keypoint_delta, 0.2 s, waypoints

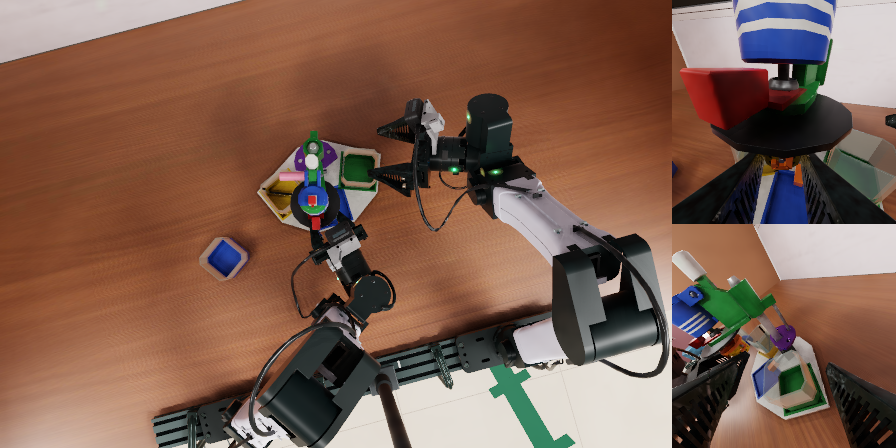R 76 769 157, -96 28 9, 22 47 85, 93. L -30 796 64, -48 2 88, 88 -2 48, 36. Camera 888, 0 100 4, 100 0 0

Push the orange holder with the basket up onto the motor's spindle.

R500500500499497497501502504 L501506498489500493508499503
